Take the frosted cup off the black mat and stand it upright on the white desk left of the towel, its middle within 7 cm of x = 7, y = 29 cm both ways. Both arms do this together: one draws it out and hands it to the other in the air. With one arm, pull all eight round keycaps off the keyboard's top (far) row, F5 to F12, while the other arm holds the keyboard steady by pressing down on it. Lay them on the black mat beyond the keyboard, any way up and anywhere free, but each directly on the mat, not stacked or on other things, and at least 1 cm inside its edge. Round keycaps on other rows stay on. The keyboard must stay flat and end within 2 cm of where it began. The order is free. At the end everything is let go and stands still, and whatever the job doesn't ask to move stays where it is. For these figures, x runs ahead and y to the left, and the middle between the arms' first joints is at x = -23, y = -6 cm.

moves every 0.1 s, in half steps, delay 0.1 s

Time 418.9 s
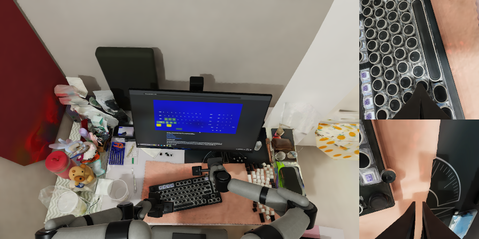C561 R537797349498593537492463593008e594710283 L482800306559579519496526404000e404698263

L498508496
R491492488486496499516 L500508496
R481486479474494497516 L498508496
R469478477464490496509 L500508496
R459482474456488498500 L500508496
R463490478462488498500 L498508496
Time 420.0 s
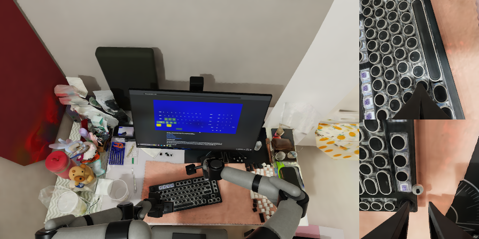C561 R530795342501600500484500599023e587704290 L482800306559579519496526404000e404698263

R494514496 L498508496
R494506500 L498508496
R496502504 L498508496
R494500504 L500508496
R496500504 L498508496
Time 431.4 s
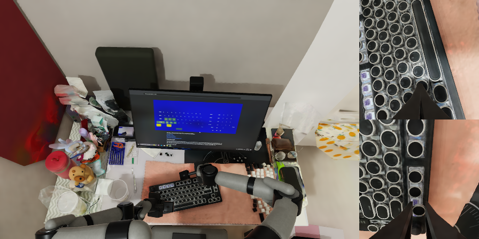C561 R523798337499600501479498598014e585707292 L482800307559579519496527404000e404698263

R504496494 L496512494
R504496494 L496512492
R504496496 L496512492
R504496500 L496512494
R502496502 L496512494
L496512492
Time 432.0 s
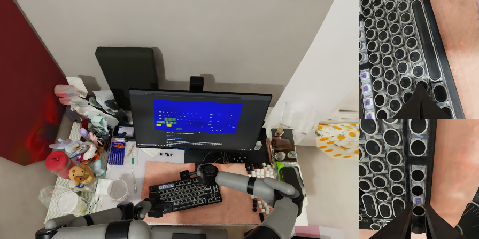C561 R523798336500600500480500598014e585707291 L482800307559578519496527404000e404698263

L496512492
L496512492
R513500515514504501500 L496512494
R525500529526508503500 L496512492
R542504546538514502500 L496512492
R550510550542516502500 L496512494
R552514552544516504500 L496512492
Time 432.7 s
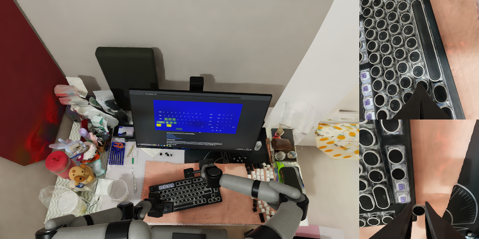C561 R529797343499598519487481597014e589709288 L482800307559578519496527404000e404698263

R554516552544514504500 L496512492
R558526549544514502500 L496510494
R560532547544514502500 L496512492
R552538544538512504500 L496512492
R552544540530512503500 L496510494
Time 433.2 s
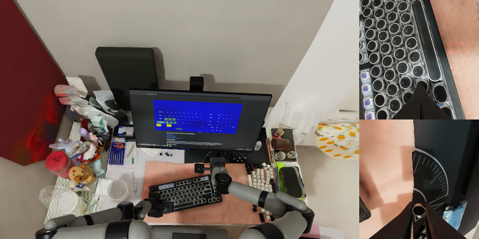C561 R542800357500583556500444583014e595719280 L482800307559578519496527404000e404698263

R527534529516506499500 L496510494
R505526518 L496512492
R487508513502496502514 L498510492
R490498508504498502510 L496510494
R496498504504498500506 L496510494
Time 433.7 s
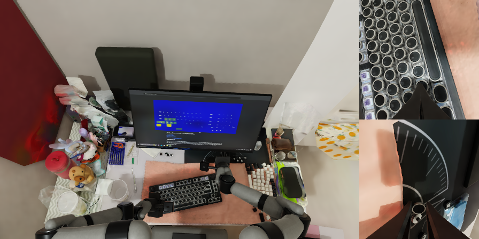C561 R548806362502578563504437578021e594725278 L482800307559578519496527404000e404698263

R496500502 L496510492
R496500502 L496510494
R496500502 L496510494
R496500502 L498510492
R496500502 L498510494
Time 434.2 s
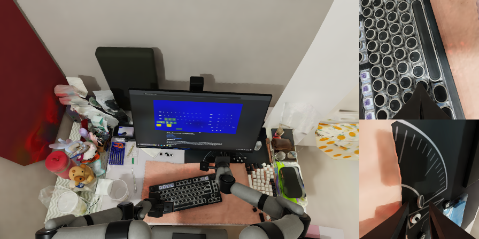C561 R548806363502577563504437577024e594725278 L482800307559578519496527404000e404698263

L496510494
L496510494
L498510494
L498510492
L498510494
R481486481486496499500 L496510494
R460472462474492497500 L496510494
R442452449462488498500 L498510494
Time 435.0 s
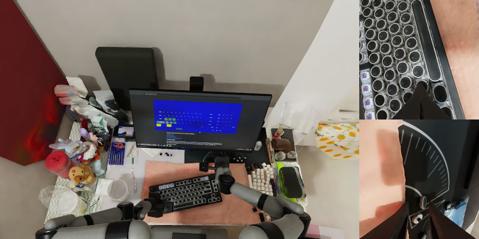C561 R546806360502580560501440580024e594723279 L482800307559578519496527404000e404698263

R435444445458486498500 L498510494
R431450441456484498500 L496510494
R431460437454484496500 L498510494
R431474435454484496500 L498510494
R429480433456484496500 L496510494
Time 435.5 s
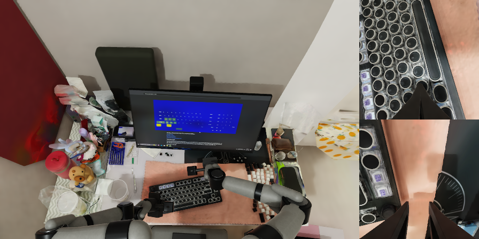C561 R529796346498597525489475596024e590710287 L482800307559578519496527404000e404698263

R441488443462486498500 L496510494
R460494456470490497500 L498510494
R483508477484496497500 L496510494
R493522486492498498500 L498510494
R502526490 L498510494
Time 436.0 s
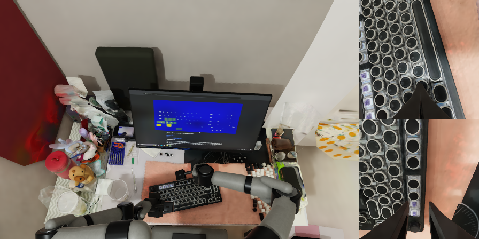C561 R518794336499600503480497598024e583707293 L482800307559578519496527404000e404698263

R502524490 L496510494
R502514492 L498510494
R500506494 L498510494
R502502496 L498510494
R502502496 L496510494
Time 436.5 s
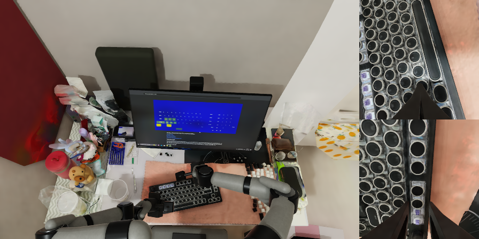C561 R518798335499600500480499598024e582709293 L482800307559578519496527404000e404698263

R502502496 L496510492
R502502496 L498510492
L498510494
L498510494
L498510494
R502508500 L496510494
R502516500 L496510494
R500518498 L498510494
R498514500 L498510494
R496508500 L498510494
R498506500 L498510494
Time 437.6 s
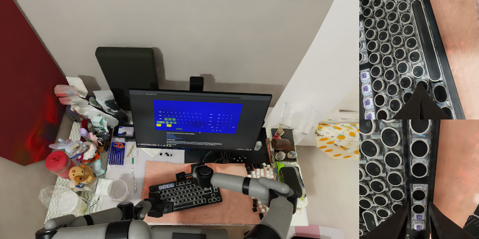C561 R519801335499600500480500598024e582710293 L482800307559578519496527404000e404698263

R498504500500500500486 L498510494
R500502500500500500486 L496510494
R498500500500500500493 L498510494
L498510494
L496510494
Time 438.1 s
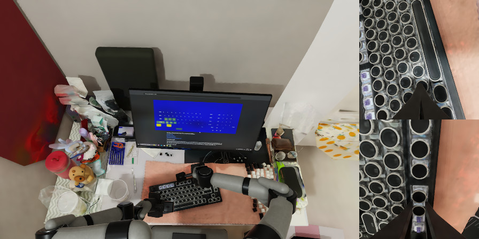C561 R519801335499600499480500598014e582711293 L482800307559578519496527404000e404698263

L496510494
R498494500500500500505 L498510494
R498486500 L498510494
R498474504508502502500 L496510494
R501464512516506501500 L496510494
R511472526524508503500 L498510494
R532490537528510503500 L498510494
R548502548534514502500 L496510494
R550504552538516502500 L496510494
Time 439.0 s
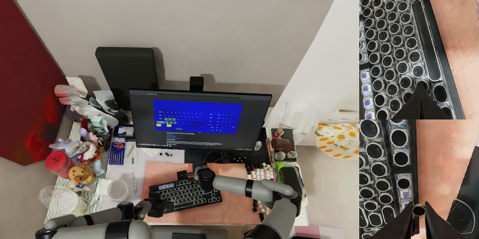C561 R521797340498598518484482597014e585711291 L482800307559578519496527404000e404698263

R552506552540518502500 L498510494
R554510552540518504500 L498510494
R558522551538516504500 L496510494
R562532551538516504500 L496510494
R556538547530512503500 L498510494
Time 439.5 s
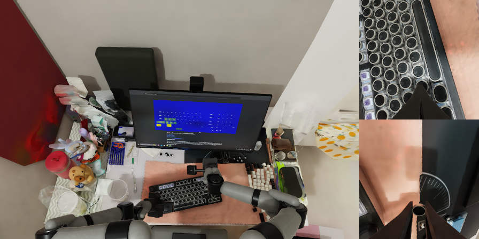C561 R532799355499585553498447585014e591720284 L482800307559578519496527404000e404698263

R552540542522512501500 L498510492
R527526531512506499500 L498510494
R511514522 L498510494
R495502512502500502514 L498510494
R498494508502500502510 L496510492
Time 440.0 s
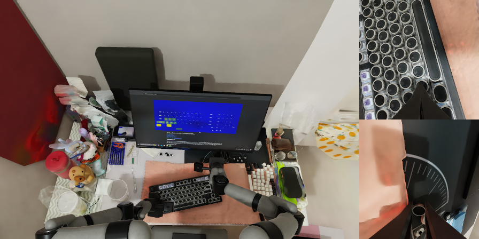C561 R540807362502577563503437577016e591728280 L482800307559578519496527404000e404698263

R504494506502500500506 L496510492
R502496502 L498510494
R502496504 L498510494
R502496504 L496510494
R502496502 L496510494
R500496502 L498510494
R502496504 L498510494
R502498502 L496510494
L496510494
R483484483488496499500 L496510494
R466470464474492497500 L498510494
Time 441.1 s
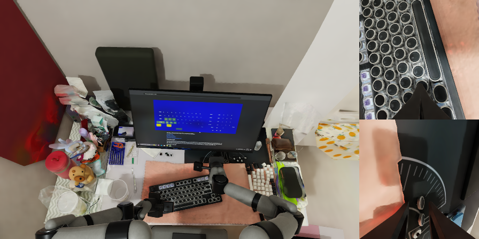C561 R540806363502578563503437578024e590727281 L482800307559578519496527404000e404698263

R447452446462488498500 L498510494
R443450437456486496500 L496510494
R439456433456484496500 L498510494
R433462435456484498500 L498510494
R433476431454486496500 L496510494
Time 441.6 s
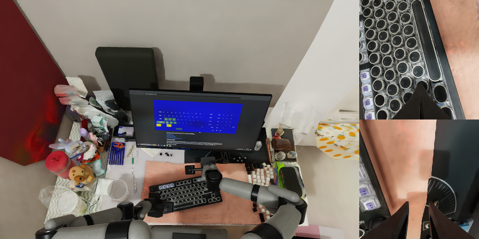C561 R527797349498594533491467594024e589714287 L482800307559578519496527404000e404698263

R433484429454484496500 L498510492
R443492439462486498500 L498510494
R464498454470490495500 L498510494
R481512471482496497500 L498510492
R491524484492498498500 L496510492
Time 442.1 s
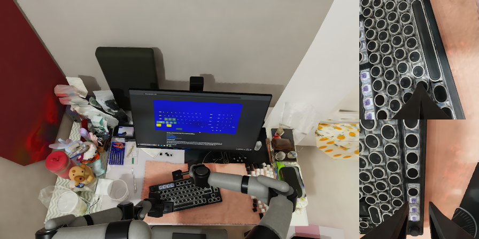C561 R514793336499600503480497598024e581708294 L482800307559578519496527404000e404698263

R502528490 L496510494
R501530488 L498510494
R498518492 L498508494
R498508494 L498510494
R498504496 L498510494
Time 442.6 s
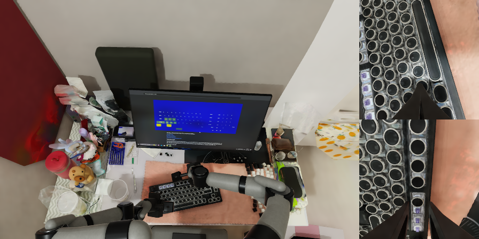C561 R514798334499600500480500598024e579710295 L482800307559578519496527404000e404698263

R500504496 L498510494
R500504496 L496510494
R500504496 L496510492
R500502496 L498510492
L498510494
L498510494
R500508498 L496510494
R500516500 L496510494
R500518500 L498510494
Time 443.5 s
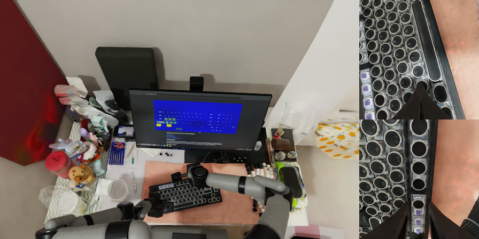C561 R514799334499600500480500598024e579710295 L482800307559578519496527404000e404698263

R500514500 L498510492
R498508500 L496510494
R500504500 L496510494
R500502500500500500486 L496510494
R500502500500500500486 L498510494
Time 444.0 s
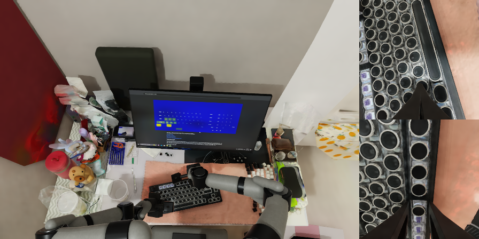C561 R514801334499600500480500598020e579712295 L482800307559578519496527404000e404698263

R502500500500500500493 L498508494
R500500502 L498510492
L496510494
L496510494
R500494500500500500505 L498510492
R500486500 L496510494
R500474504508502502500 L496510492
R502464510516506501500 L498510492
R511472526524508503500 L498510492
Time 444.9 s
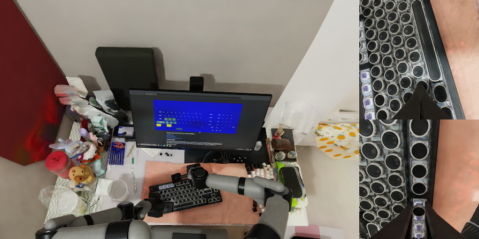C561 R513799334499600503481497598014e580712294 L482800307559578519496527404000e404698263

R528490539528510503500 L496510492
R544500548532516501500 L496510494
R544502550536518502500 L498510494
R545506554538516504500 L496510494
R549512554538516504500 L496510494
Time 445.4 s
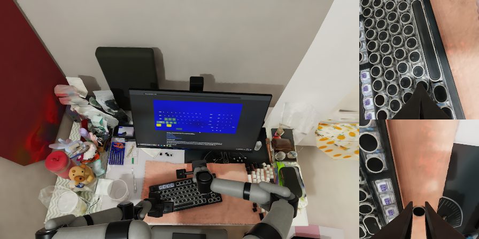C561 R520797346498595532490468594014e584716290 L482800307559578519496527404000e404698263

R557524553538516502500 L496510494
R557530555538516502500 L496510494
R552536550530514503500 L496510492
R546538544522512503500 L496510494
R525526531512506501500 L498510492
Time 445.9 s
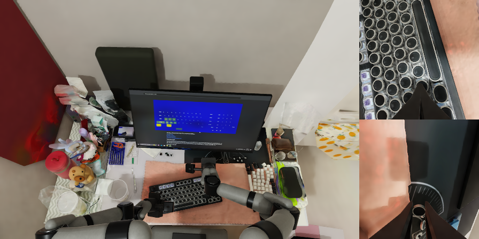C561 R531803360500579561502439579014e588728283 L482800307559578519496527404000e404698263

R511518520 L496510494
R497500512502500502514 L496510494
R496492510502502502510 L498510494
R498492508500502502506 L496510494
R498496502 L496510494
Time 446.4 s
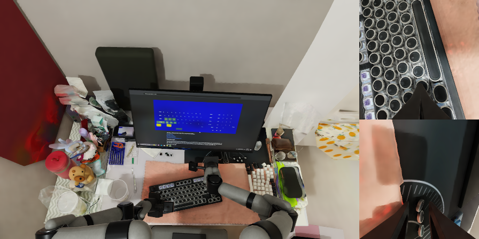C561 R534806363502577564503436577024e587731282 L482800307559578519496527404000e404698263

R498496502 L498510492
R500496504 L496510494
R500496504 L498510492
R500496504 L496510492
L496510494
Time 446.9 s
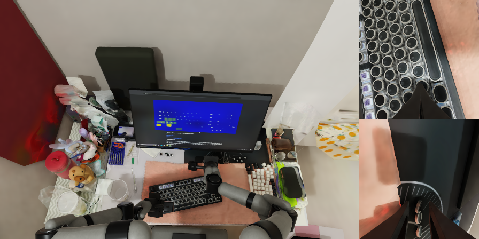C561 R534806364502577564504436576024e587730283 L482800307559578519496527404000e404698263

L496510492
R481486479488496499500 L496510492
R464472458474490497500 L496510492
R441452443464484498500 L498510494
R441446439460484496500 L498510492
R437452435458482496500 L496510492
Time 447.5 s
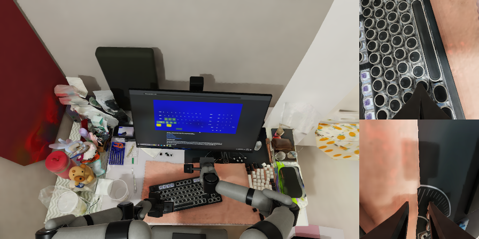C561 R527801354500588547498453588024e586723287 L482800307559578519496527404000e404698263

R435462433458482496500 L496510492
R437476431458484494500 L498510492
R435484429456484496500 L496510492
R445490440464486498500 L496510494
R464496458474488495500 L496510494
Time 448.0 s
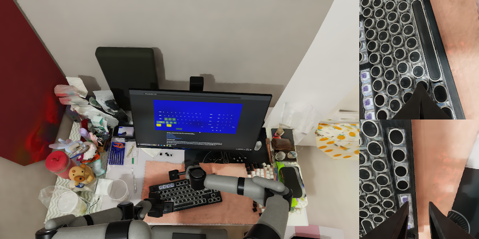C561 R509794337497599510484490598024e578712295 L482800307559578519496527404000e404698263

R485514475484492497500 L496510492
R496524490494498498500 L496510494
R506528496 L496510494
R504528494 L498510492
R502518496 L498510492
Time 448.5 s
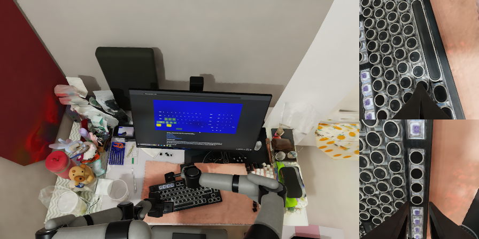C561 R506796333499600500481500598024e574711297 L482800307559578519496527404000e404698263

R502508500 L496510492
R502504502 L496510494
R502504502 L496510492
R502504502 L496510494
R502504502 L496510492
R502504500 L496510492
L498510494
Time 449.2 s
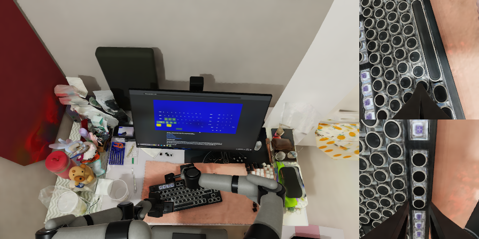C561 R506798332499600499480500598024e574712297 L482800307559578519496527404000e404698263

L496510492
L496510492
R502508500 L496510492
R502516500 L496510492
R502518498 L498510492
R498514498 L496510492
R498508500 L496510494
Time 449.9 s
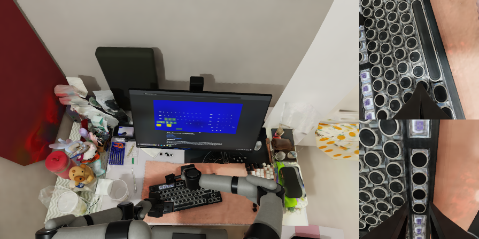C561 R507801333499600500480500598024e574714297 L482800307559578519496527404000e404698263

R498504498 L498510494
R498502500500498500486 L496510492
R498502500500498500486 L496510492
R500500500500500500493 L496510492
L496510492
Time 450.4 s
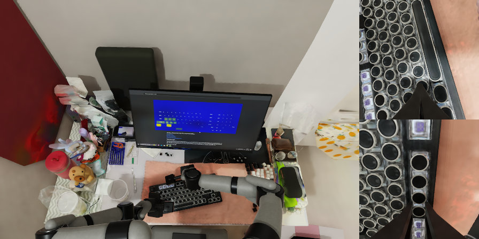C561 R507802333499600500480500598014e574714297 L482800307559578519496527404000e404698263

L496510492
L496512492
R500492500500500500505 L496512492
R500486500 L496512492
R500474504508504502500 L496512492
R500462510516506501500 L496512492
R511474524522508503500 L496512492
R528492541528510503500 L496512492
R545500554534514502500 L496512492
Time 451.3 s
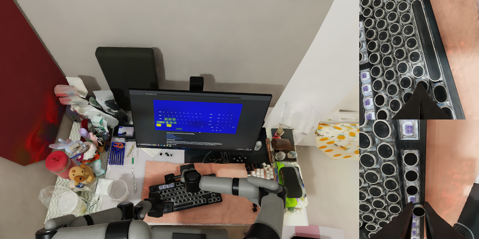C561 R507797336498599513483487598014e576714296 L482800307559578519496527404000e404698263

R546506552536516502500 L496512492
R549508558538516502500 L496512492
R551512558538516504500 L496512492
R555524558538516504500 L496512492
R559534557538516502500 L496512492
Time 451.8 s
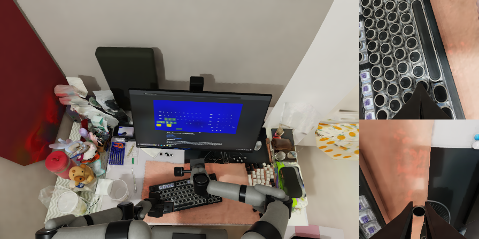C561 R517798352498588547495453588014e582723290 L482800307559578519496527404000e404698263

R550540550530514503500 L496512492
R546540546522512503500 L496512492
R524526533512506501500 L496512492
R511518520 L496514492
R496502510500500502514 L496514492
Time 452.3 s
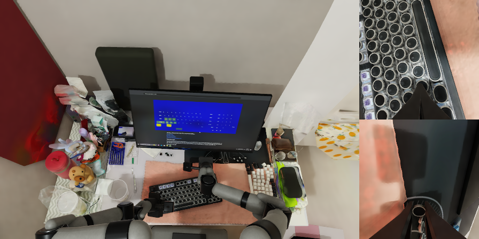C561 R528806362502577564503436577014e583733284 L482800307559578519496527404000e404698263

R496492508502500502510 L496512492
R500494504500500500506 L496512492
L496512492
L496512492
L496512492
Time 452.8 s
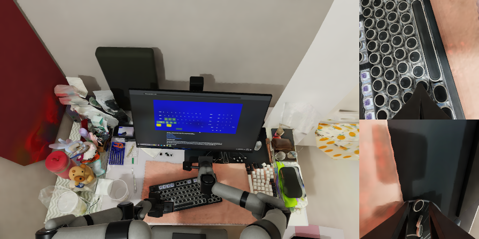C561 R527806364502577564503436577023e583732285 L482800307559578519496527404000e404698263

L496512492
L496512492
L496510492
L496510492
R483484481488496499500 L496510492
R468470457474492497500 L496510492
R447454440464486498500 L496510492
R445448434458484498500 L496510492
R439454431456484498500 L496510492
R439460431458484496500 L496510494
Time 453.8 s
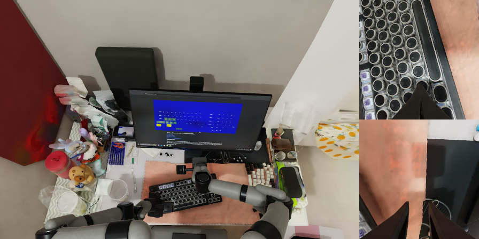C561 R518799351499592540495460592023e581721291 L482800307559578519496527404000e404698263

R437476427458482496500 L498508492
R434484425456482496500 L496508494
R447490438464486498500 L496508494
R462494454472490497500 L498508494
R483512473484494499500 L498508494
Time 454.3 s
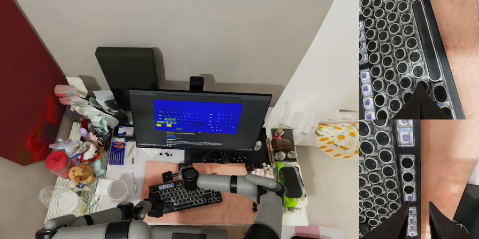C561 R503793334498600505481494598023e573712298 L482800307559578519496527404000e404698263

R493526488494498500500 L498508494
R500530494 L498508494
R500528494 L498508494
R496516498 L498506494
R498506502 L498506494
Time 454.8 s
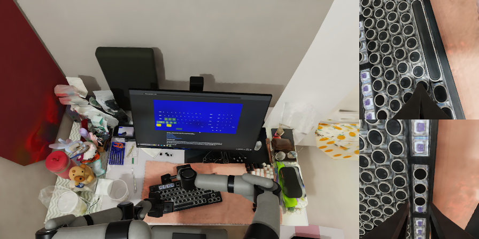C561 R502797331499600499481501598023e571713299 L482800307559578519496527404000e404698263

R498504500 L498506494
R498504500 L498506494
R498504500 L498506494
R500504500 L498506494
L498506494
L498506494
L498506494
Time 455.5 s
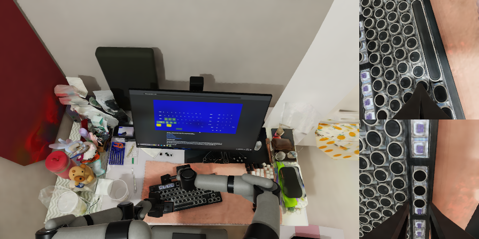C561 R502798331499600500480500598023e571714299 L482800307559578519496527404000e404698263

L498506494
R500508502 L498506494
R500516502 L498506494
R500516500 L498506494
R498514496 L498506494
R498508500 L498506494
R498504500 L498506494
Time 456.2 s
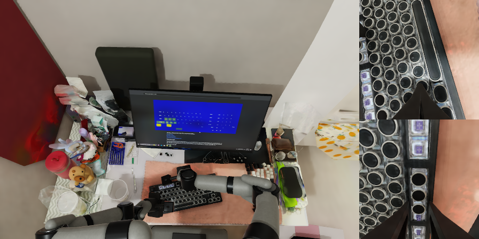C561 R502801332499600500480500598023e571715298 L482800307559578519496527404000e404698263

R498500500500498500486 L498506494
R498500500500498500486 L498506494
R500500498500500500493 L498506494
L498508494
L498508494
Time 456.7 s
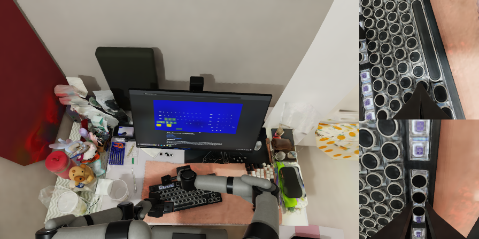C561 R502801332499600500480500598014e571716298 L482800307559578519496527404000e404698263

L498508494
R500492500500500500505 L498508494
R500484500 L496508494
R500474504508504500500 L496508494
R498462510516506501500 L496510494
R509474528522508503500 L496510494
R528492543526510501500 L496510492
R541502554534514502500 L496510492
R541504556536516504500 L496510492
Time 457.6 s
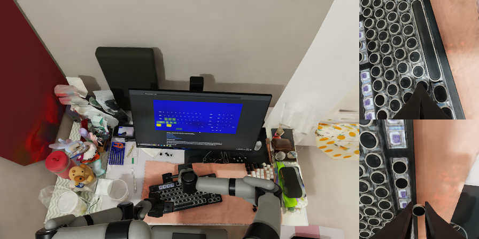C561 R504797338498598519484481597014e573716297 L482800307559578519496527404000e404698263

R543508560538518504500 L496510492
R545512564538518504500 L496510492
R549524562536516504500 L496510492
R553532562536516502500 L496510492
R551538556530516501500 L496510492
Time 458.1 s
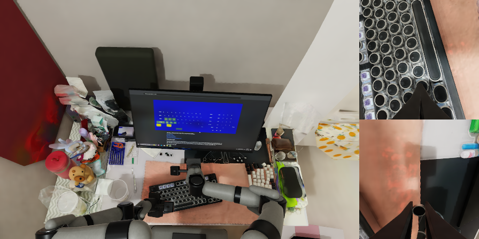C561 R513799354498585553498447585014e578727291 L482800307559578519496527404000e404698263

R538540548522512501500 L496510492
R520528535512506501500 L496510492
R507516524 L496510492
R495500514502500502514 L496510492
R498492510502500502510 L496510492
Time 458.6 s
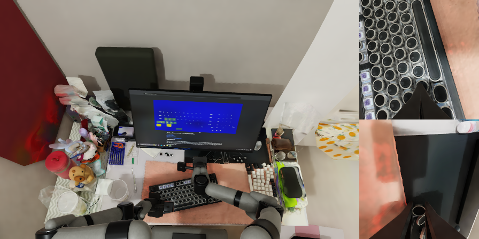C561 R520807363502577564503436577016e578736286 L482800307559578519496527404000e404698263

R502494506500500502506 L496510492
R502496504 L496510492
R502498504 L496510492
R506498504 L496510492
R504498502 L496510492
